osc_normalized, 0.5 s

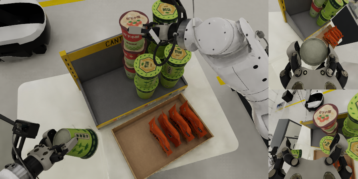R 599 -83 457, 71 53 -46, 24 -80 -55, 125. L 393 232 289, 59 -65 -48, -51 -76 41, 83. Camera 196 63 897, 44 -13 -89, -28 -96 0

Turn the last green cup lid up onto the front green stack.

[-0.453, 0.062, -0.168, 0.666, -0.048, 0.038, -1.00, 0.189, -0.391, 0.320, -0.747, 0.049, 0.049, 0.34]
